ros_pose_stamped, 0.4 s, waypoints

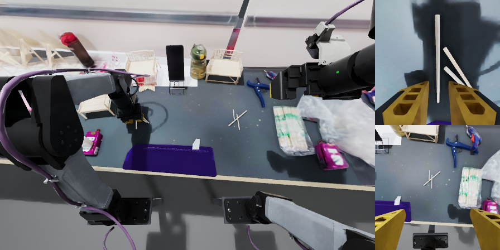R 275 -273 300, 43 0 -90, 0 -100 0, 93. L 358 238 12, -1 0 -100, 18 -98 0, 24. Camera 50 -1 563, 46 0 -89, -1 -100 0
right_pose: {position: {x: 0.2752, y: -0.2733, z: 0.3001}, orientation: {x: 0.975, y: 0.001, z: 0.221, w: 0.001}}
right_gripper: {position: 0.0930}
left_pose: {position: {x: 0.3579, y: 0.2377, z: 0.0123}, orientation: {x: 0.996, y: 0.091, z: -0.003, w: 0.002}}
left_gripper: {position: 0.0245}

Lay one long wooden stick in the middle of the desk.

right_pose: {position: {x: 0.2853, y: -0.2533, z: 0.2501}, orientation: {x: 0.977, y: -0.083, z: 0.197, w: -0.017}}
right_gripper: {position: 0.0757}
left_pose: {position: {x: 0.3539, y: 0.2377, z: 0.0083}, orientation: {x: 0.996, y: 0.091, z: -0.012, w: 0.001}}
left_gripper: {position: 0.0068}
